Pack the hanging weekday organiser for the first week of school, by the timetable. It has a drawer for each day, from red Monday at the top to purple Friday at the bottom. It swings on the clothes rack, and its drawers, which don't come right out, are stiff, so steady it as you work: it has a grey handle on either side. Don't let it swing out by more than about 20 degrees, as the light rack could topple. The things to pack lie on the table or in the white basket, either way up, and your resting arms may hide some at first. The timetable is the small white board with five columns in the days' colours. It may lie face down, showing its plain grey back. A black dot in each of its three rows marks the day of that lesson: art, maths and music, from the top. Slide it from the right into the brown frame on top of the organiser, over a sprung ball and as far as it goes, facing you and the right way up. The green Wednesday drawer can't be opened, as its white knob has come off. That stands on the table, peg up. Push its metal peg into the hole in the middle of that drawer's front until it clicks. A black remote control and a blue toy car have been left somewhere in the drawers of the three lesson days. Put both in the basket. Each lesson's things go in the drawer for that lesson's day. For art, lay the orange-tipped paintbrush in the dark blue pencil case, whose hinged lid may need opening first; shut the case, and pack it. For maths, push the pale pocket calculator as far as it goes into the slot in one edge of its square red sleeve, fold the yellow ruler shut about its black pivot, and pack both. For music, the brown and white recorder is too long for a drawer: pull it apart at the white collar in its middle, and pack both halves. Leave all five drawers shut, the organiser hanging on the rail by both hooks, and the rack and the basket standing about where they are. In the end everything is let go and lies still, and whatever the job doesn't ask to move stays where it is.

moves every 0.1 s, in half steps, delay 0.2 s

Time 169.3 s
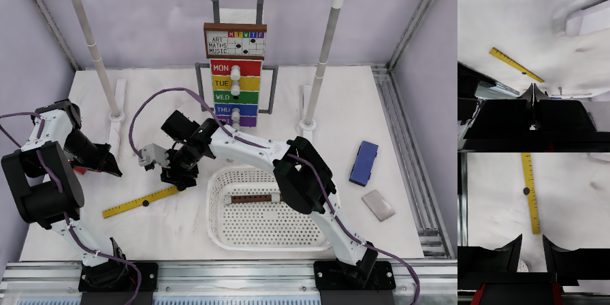C559 R459720356442580484475501597045 L417716360521598494525501597000

R483508498502484511500
R483506498502486511500
R483510498501488509500
R486510499500490507500
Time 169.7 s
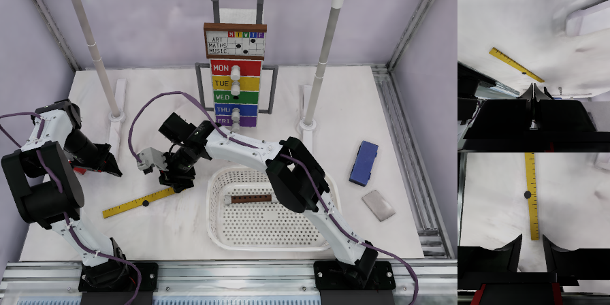C559 R456724356441578480468501595045 L417716360521598494525501597000

R486506499501490509500
R486500499502490508500
R484500500503490510500
R483504498502490508500
